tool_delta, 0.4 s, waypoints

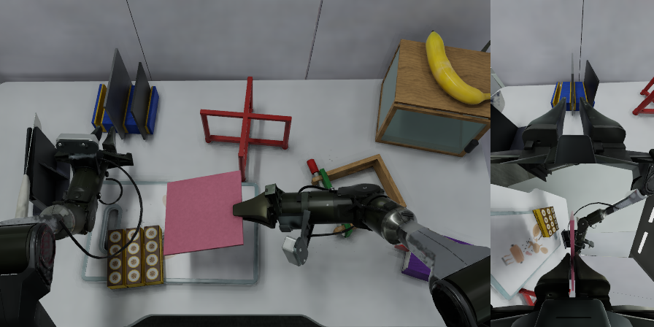R -21 799 269, -96 26 6, -25 -96 11, 5. L -307 875 467, 5 31 95, 100 1 -5, 22. Camera 999, -1 91 41, 100 2 0

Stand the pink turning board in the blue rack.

R455509535487468530495 L500500500500500500501
